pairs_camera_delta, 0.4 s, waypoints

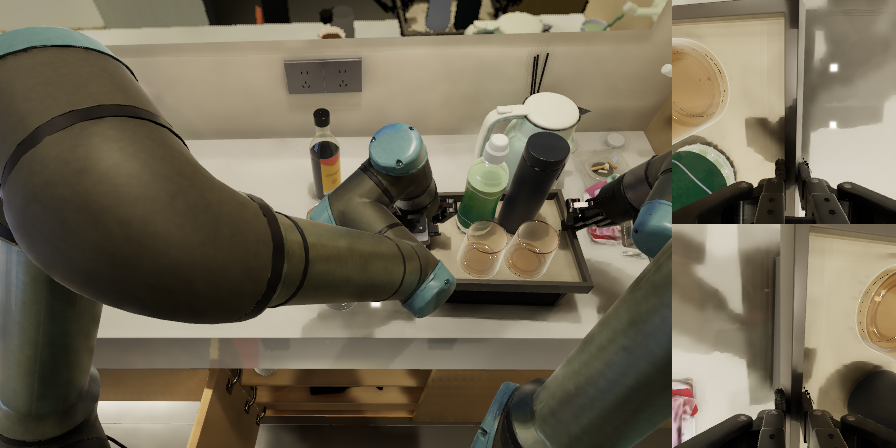R 453 1 880, -20 31 93, -98 -13 -16, 14. L 178 0 899, 31 34 89, -95 10 29, 13. Camera 864, -4 -57 -82

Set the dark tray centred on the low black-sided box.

R: position x=+0 y=+5 z=+5 rotation rx=-0.2 ry=-0.1 rz=+0.2 grip=-13 | L: position x=+1 y=+3 z=+5 rotation rx=+0.1 ry=-0.2 rz=+0.1 grip=-12
